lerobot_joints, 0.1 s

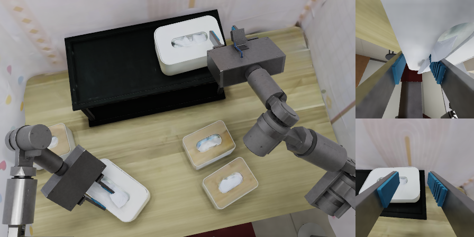R joints 142 -96 42 83 -7 -80 -129, 597 -178 329, 86 5 -50, 3 -100 -6, 48. L joints -120 -95 105 -64 -39 116 -64, 315 214 91, -50 -41 -76, 63 -77 1, 38. Camera 210 37 1063, 27 -7 -96, -25 -97 0
{"right_j1.pos": 142.4, "right_j2.pos": -96.0, "right_j3.pos": 42.2, "right_j4.pos": 82.9, "right_j5.pos": -7.4, "right_j6.pos": -80.3, "right_j7.pos": -129.5, "right_grip.pos": 65, "left_j1.pos": -120.5, "left_j2.pos": -95.0, "left_j3.pos": 104.7, "left_j4.pos": -63.7, "left_j5.pos": -39.3, "left_j6.pos": 115.6, "left_j7.pos": -64.0, "left_grip.pos": 52}

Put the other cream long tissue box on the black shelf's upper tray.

{"right_j1.pos": 142.6, "right_j2.pos": -96.1, "right_j3.pos": 42.4, "right_j4.pos": 83.2, "right_j5.pos": -7.2, "right_j6.pos": -80.2, "right_j7.pos": -129.5, "right_grip.pos": 63, "left_j1.pos": -120.4, "left_j2.pos": -95.0, "left_j3.pos": 104.6, "left_j4.pos": -64.9, "left_j5.pos": -39.5, "left_j6.pos": 116.5, "left_j7.pos": -64.8, "left_grip.pos": 0}
